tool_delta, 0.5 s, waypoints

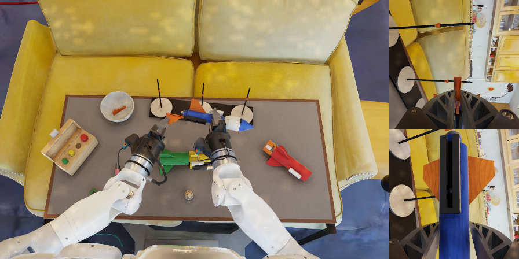R 84 1074 525, -14 27 95, 14 -95 29, 30. L -69 1055 502, 41 15 90, 10 -99 12, 3. Camera 1459, 2 91 41, 100 -2 0

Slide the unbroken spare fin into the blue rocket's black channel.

R500500500500500500470 L490504502503501501497
